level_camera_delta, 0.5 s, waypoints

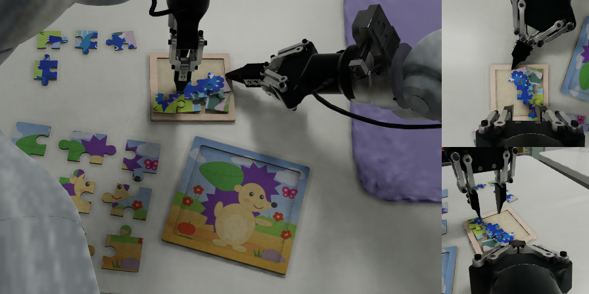R 105 838 628, -75 57 34, 41 0 91, 0. L 37 813 607, 0 100 -5, 6 -5 -100, 36. Camera 851, 9 85 52, 99 -11 0

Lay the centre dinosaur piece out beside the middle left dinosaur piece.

R501502500500500499500 L513506498499495500499
